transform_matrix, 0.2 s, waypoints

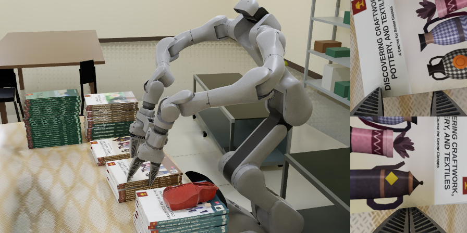R 576 31 72, 34 10 -93, 94 4 35, 0. L 609 257 86, 31 -20 -93, -93 15 -34, 81. Camera 977 1686 893, -32 -88 -34, -94 34 0
right matrix: -0.076 0.937 0.340 0.576 0.994 0.044 0.101 0.031 0.079 0.346 -0.935 0.072; gripper: 0.000
left matrix: -0.203 -0.930 0.308 0.609 -0.969 0.145 -0.200 0.257 0.141 -0.339 -0.930 0.086; gripper: 0.081

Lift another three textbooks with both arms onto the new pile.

right matrix: -0.100 0.936 0.336 0.573 0.988 0.055 0.142 0.049 0.115 0.346 -0.931 0.093
left matrix: -0.221 -0.924 0.312 0.609 -0.961 0.152 -0.229 0.240 0.165 -0.350 -0.922 0.107
